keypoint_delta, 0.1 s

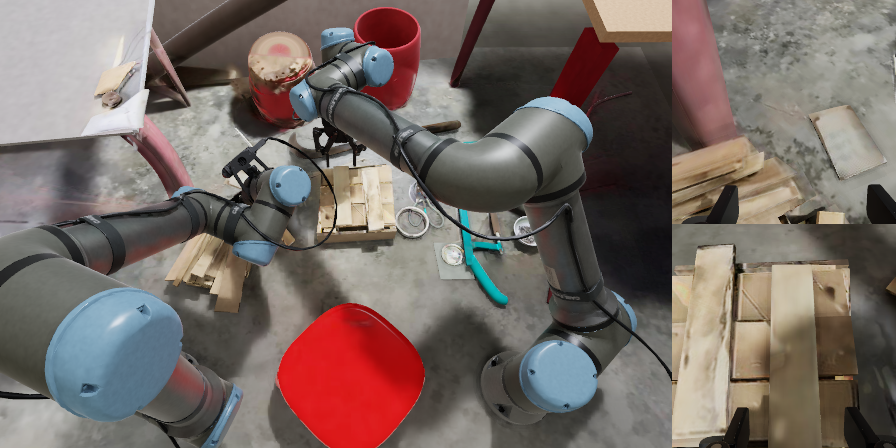R 6 886 636, 2 87 -49, -100 0 -3, 66. L -241 864 535, -51 74 44, 65 0 76, 85. Camera 999, -1 89 46, 100 1 0

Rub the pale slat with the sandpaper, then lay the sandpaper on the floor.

R545443508505500500496500500 L500500500503500503497500497
